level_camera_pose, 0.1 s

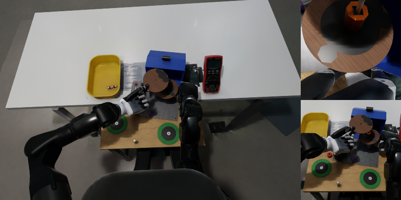R 94 797 381, -29 92 25, 22 -19 96, 0, tips -6 97 165, -5 126 173, -16 96 119, -34 97 119, -51 98 109. L -37 655 349, 77 -24 58, 13 97 23, 2, tips -13 102 167, -14 135 174, 1 103 121, 22 107 121, 38 109 117. Camera 853, -4 91 40, 100 5 0
R524699345471592525522481596000t500500500i500500500m500500500r500500500l500500500 L491664337577476558513597523002t500500500i500500500m500500500r500500500l500500500

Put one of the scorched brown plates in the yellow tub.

R523700345470593523522483596000 L489663337578474557511595529000t500499500i500501500
